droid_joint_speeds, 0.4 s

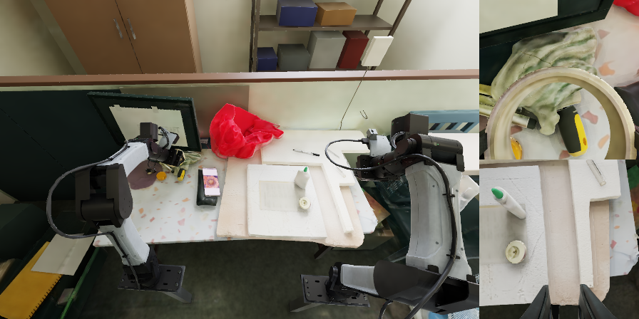R joints -12 76 97 -85 -6 -11, 270 -348 319, 46 1 -89, 1 -100 -1, 21. L joints 8 103 75 -30 14 19, 451 332 131, 55 -17 -82, -27 -96 2, 86. Camera -122 6 814, 65 3 -76, 6 -100 1

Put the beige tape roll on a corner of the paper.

[0.00, 0.00, 0.00, 0.00, 0.00, 0.00, 0.78, -0.73, -0.09, -0.10, 0.04, -0.26, -0.38, 0.18]
